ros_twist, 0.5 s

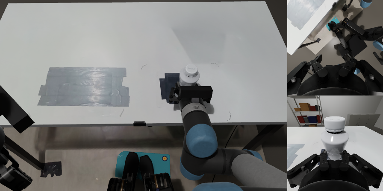R 680 -148 83, 91 0 -42, 0 -100 0, 48. L 329 252 311, -3 0 -100, -66 -75 2, 85. Camera 207 -3 768, 53 1 -85, 2 -100 0

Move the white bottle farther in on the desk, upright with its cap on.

right_twist: {linear: {x: 0.010, y: 0.001, z: 0.026}, angular: {x: 0.01, y: 0.00, z: 0.00}}
right_gripper: {position: 0.008}
left_twist: {linear: {x: 0.000, y: 0.000, z: 0.000}, angular: {x: 0.00, y: 0.00, z: 0.00}}
left_gripper: {position: 0.085}
